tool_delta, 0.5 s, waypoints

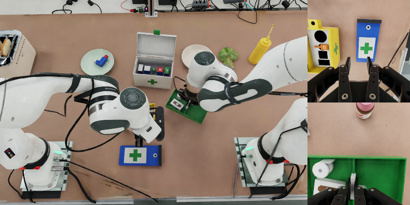R 171 948 455, -1 100 -2, 88 0 -48, 9. L -59 860 265, 0 100 0, 2 0 -100, 40. Camera 1070, 0 90 44, 100 0 0

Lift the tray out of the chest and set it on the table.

R506485559501502502491 L500500500500500500499
